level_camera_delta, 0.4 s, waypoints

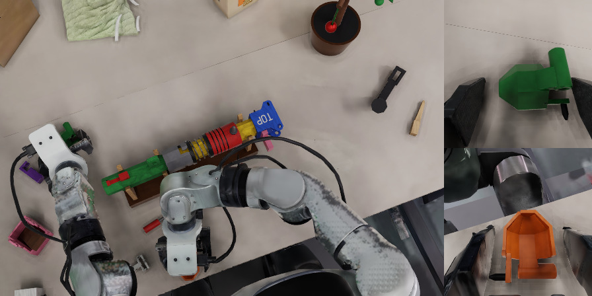R -62 925 63, 4 79 -62, -100 0 -6, 57. L -310 926 299, -34 62 70, 86 -8 50, 71. Camera 940, 0 96 30, 100 0 0

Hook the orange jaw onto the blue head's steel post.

R500500500500500500443 L501500500500501500446
